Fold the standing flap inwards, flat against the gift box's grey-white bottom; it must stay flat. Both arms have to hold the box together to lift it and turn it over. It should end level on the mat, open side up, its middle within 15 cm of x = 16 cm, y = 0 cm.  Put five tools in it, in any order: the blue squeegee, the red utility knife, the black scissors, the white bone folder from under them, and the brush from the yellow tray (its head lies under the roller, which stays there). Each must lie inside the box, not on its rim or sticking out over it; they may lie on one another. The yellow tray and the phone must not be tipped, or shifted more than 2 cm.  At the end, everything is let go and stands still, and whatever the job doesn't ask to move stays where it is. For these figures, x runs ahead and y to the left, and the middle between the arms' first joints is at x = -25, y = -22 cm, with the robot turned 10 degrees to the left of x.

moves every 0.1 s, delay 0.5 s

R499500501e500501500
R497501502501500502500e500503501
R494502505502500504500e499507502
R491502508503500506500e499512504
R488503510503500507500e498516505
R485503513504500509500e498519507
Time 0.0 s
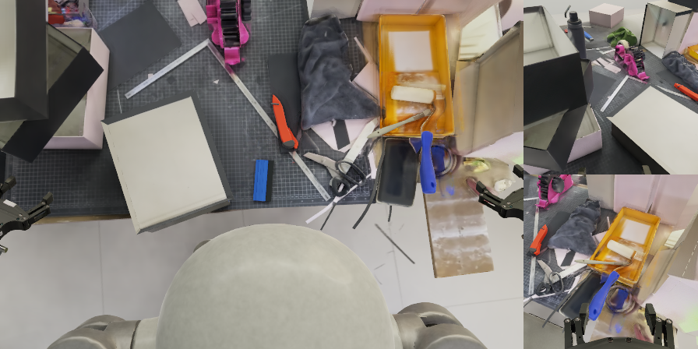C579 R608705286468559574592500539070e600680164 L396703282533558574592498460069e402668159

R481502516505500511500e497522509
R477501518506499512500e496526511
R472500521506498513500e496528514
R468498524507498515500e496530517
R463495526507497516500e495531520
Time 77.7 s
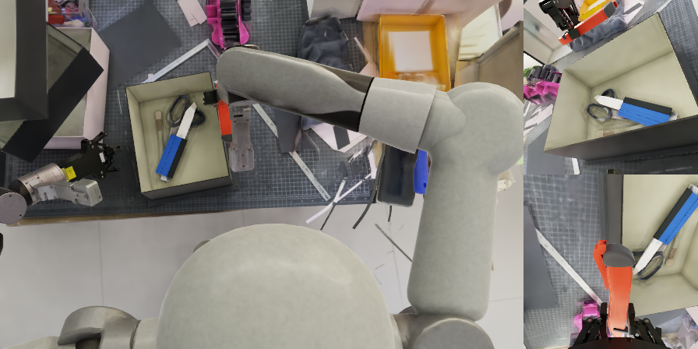C579 R476724329476596517404479484024e565647290 L421746311562558553516557419000e375676203

hold
R495509501499501502490e499506502
R484534502498503506490e495524505
R471566501498505510490e490546508
R464588492497505513490e487562506
R462591482497504514490e487566501
R467577477497503512490e489558496
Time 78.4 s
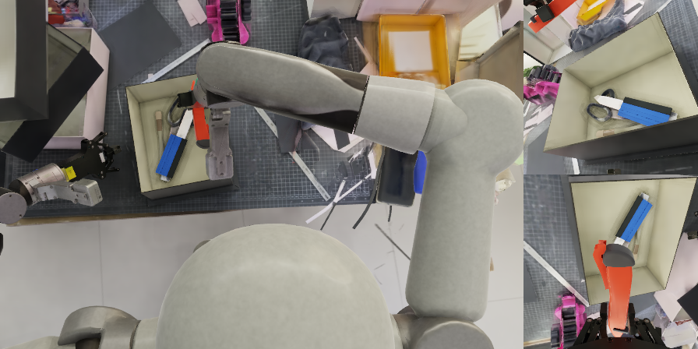C579 R468713324471594516405473484024e562646290 L421746311562558553516557419000e375676203

R478550479498501508490e492539495
R491522488499500503490e497517497
R498506497
hold
hold
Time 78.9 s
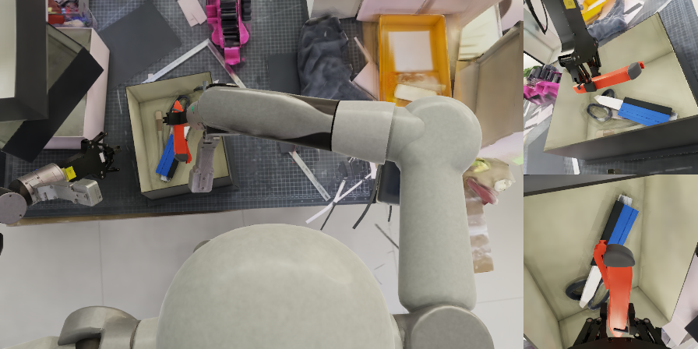C579 R453745323453586518412454491024e558666292 L421746311562558553516557419000e375676203

hold
R500501500500500500522 L500500500500500500540
R500501500500500500522 L500500500500500500540
R500500500500500500519 L500500500500500500532
R500500500500500500505 L500500500500500500512
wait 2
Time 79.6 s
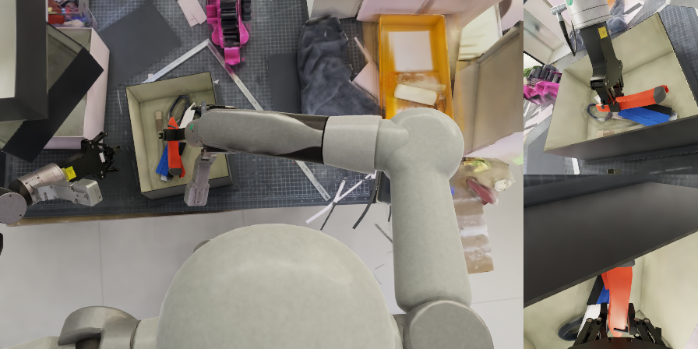C579 R449754318449584517414450492025e557675291 L421746311562558553516557419004e375676203

hold
hold
hold
hold
hold
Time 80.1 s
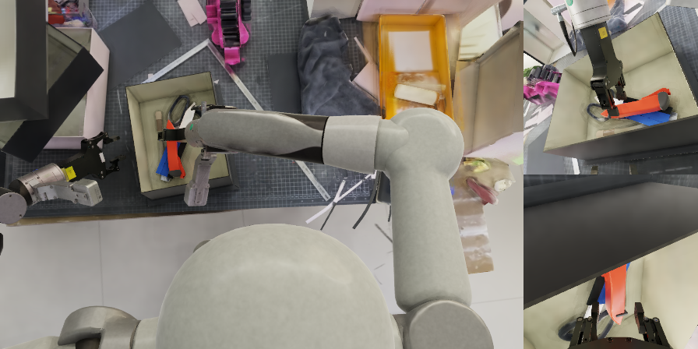C579 R449754318449584517414450492044e557672291 L421746311562558553516557419039e375676203

hold
R499470503e504486502
R499414503e511458505
R499395502e513449504
R499435503503500502500e508468501
R500482502
R501500500
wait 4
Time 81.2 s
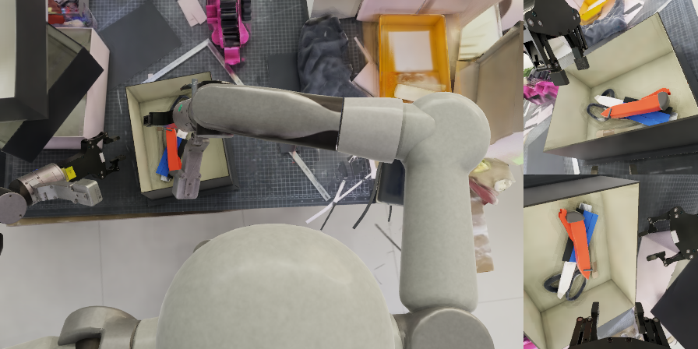C579 R449726318449584517414449492044e560661292 L421746311562558553516557419039e375676203

hold
hold
hold
hold
hold
